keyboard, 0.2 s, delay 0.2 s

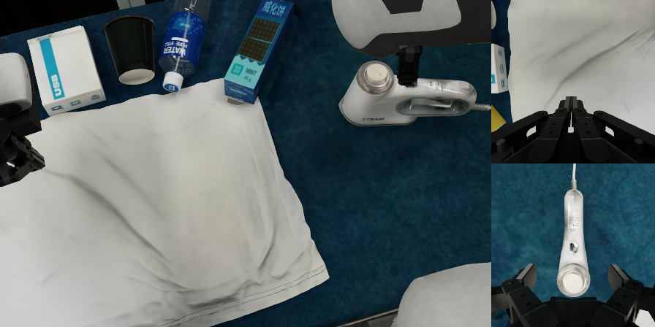R 230 683 472, 20 98 -1, -13 1 -99, 85. L -292 711 317, 16 99 4, 28 0 -96, 1. Camera 849, 0 92 40, 100 0 0

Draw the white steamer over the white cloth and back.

R> a1 L> x1
